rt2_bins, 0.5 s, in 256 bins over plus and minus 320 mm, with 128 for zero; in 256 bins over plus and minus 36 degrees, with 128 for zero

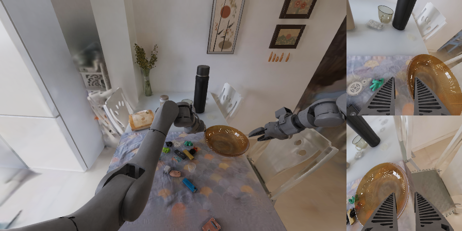R 638 -436 141, 54 21 -82, -16 -93 -34, 49. L 691 -134 141, 58 -37 -72, -16 -92 34, 50. Base. Head 0 33. Camera 48 26 664, 84 -1 -54, 0 -100 0

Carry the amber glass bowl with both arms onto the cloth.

0 128 128 128 128 128 128 150 128 128 128 128 128 128 148 137 125 129 128 128
